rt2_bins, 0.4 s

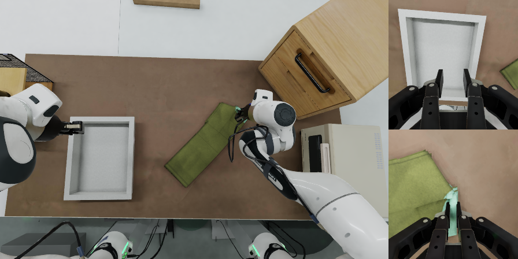R 678 -227 37, 24 12 -96, 61 -79 5, 12. L 540 378 319, 1 -1 -100, 9 -100 1, 32. Camera 478 23 897, 12 -3 -99, 1 -100 3

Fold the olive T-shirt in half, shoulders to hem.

0 104 148 173 80 75 135 255 128 128 128 128 128 128 161
